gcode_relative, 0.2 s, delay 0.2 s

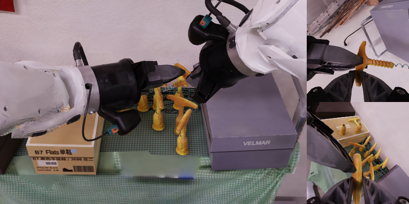R 514 -43 294, 48 46 -75, 84 -48 25, 12. L 515 -14 313, 47 -86 -19, 44 41 -79, 14. Camera 14 5 728, 71 3 -70, 3 -100 -2

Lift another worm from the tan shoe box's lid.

T1 G91 G1 X-0.3 Y0.3 Z-0.2 A0.0 B0.0 C0.0 S0.0
T2 G91 G1 X0.0 Y0.0 Z0.0 A0.0 B0.0 C0.0 S45.8
